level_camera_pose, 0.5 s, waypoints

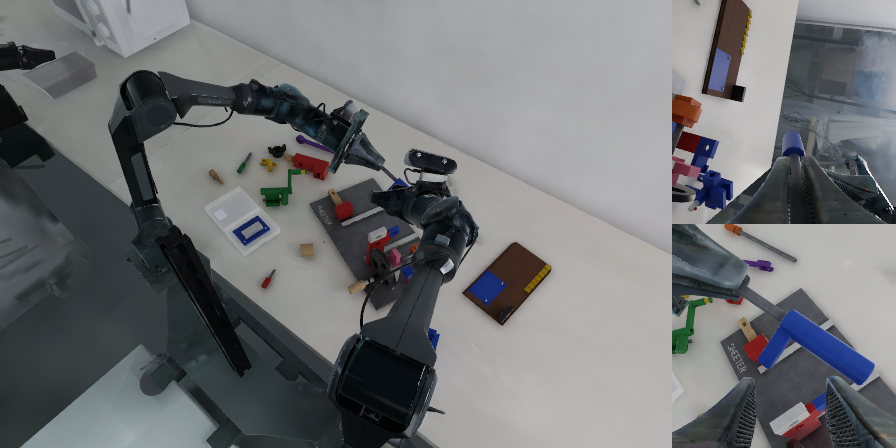R 126 646 524, -15 65 74, 96 26 -3, 38. L 81 653 624, 85 34 -40, 37 -93 -2, 8. Camera 907, 0 81 58, 100 0 0
R531662381485565574596526497038 L520663406585534460537407498008

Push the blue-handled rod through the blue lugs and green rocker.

R533662381483564575577556469039 L520663406585533458537407500000
